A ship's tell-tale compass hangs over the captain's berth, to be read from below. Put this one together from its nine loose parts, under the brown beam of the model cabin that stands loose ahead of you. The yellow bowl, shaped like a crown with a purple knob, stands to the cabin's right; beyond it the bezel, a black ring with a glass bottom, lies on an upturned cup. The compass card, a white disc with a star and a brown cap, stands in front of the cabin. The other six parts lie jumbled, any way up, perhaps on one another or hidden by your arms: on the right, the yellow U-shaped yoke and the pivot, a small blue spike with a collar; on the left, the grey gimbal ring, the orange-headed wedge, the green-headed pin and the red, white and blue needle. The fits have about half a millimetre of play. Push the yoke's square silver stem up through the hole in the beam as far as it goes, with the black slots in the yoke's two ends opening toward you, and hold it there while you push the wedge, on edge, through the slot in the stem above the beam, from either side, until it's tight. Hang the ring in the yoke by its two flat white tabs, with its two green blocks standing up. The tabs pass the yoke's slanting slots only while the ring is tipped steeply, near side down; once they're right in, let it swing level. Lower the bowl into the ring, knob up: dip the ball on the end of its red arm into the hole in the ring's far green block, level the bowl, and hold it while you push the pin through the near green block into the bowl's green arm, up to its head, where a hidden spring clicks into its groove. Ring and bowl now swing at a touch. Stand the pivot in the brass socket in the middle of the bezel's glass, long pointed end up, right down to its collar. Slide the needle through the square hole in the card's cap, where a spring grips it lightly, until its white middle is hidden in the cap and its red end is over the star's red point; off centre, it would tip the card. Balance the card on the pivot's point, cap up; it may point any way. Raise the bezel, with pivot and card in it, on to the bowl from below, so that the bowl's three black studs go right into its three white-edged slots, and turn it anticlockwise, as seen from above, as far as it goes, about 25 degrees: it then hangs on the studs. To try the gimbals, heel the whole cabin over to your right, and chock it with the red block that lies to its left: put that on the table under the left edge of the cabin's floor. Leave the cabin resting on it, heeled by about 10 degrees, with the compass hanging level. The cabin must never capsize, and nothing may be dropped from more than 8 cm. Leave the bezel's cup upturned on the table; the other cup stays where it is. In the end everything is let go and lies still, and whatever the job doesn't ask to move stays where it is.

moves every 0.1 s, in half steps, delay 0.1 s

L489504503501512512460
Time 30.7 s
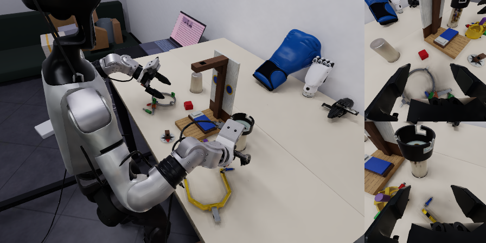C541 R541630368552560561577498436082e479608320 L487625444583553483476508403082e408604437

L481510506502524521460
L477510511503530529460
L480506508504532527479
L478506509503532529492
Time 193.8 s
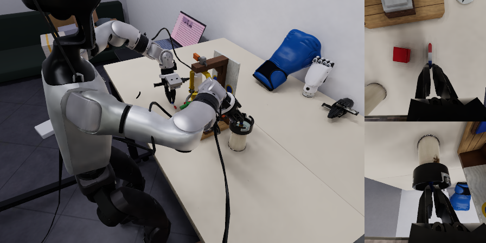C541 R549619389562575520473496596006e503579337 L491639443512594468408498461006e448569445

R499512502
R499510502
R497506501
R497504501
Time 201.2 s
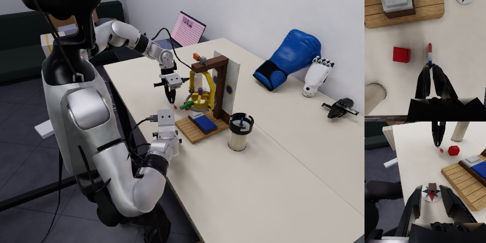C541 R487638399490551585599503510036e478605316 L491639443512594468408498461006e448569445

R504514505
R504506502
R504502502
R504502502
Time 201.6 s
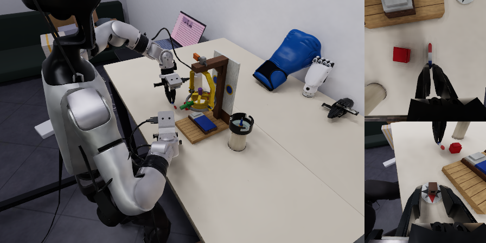C541 R487640400490551585599503510036e478606317 L491639443512594468408498461006e448569445

R504502502499500497465
R504502502499500497465
R504500502499500497479
R502502501500500500486
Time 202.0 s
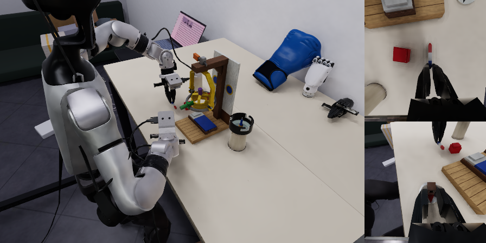C541 R488640400490551585599502510016e478607317 L491639443512594468408498461006e448569445

R502500501500500500485
R500500500500500500485
R501488498
R501476498
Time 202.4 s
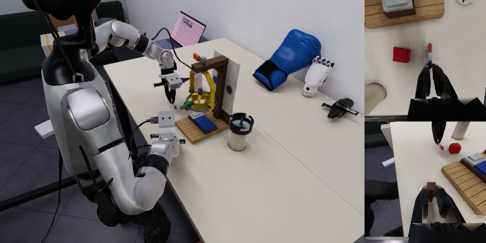C541 R488640400490552585599502510016e478606317 L491639443512594468408498461006e448569445

R498464499
R498456504
R498470504
R499484502
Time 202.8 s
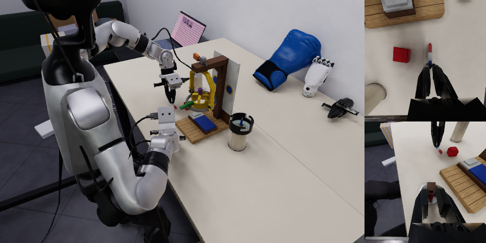C541 R488635400491552585599501510016e480605317 L491639443512594468408498461006e448569445

R500492500
R500492500
R499492502
R499494502
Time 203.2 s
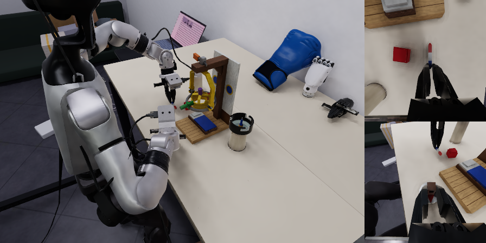C541 R488635400491552585599501510016e480605317 L491639443512594468408498461006e448569445

R500496500
hold
hold
hold
